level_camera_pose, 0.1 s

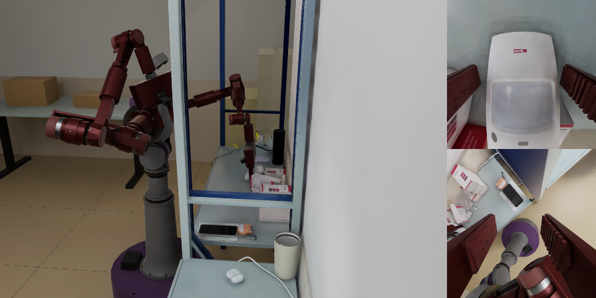R -196 382 1331, 29 96 -1, -72 21 -66, 43. L 147 816 1873, 9 100 0, 13 -1 99, 82. Camera 854, 0 34 94, 100 0 0
R451595583529596499428521434043 L537704718509600500513499599082

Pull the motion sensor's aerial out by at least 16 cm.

R451596583529596500428521434042 L537704718510600500512499599074
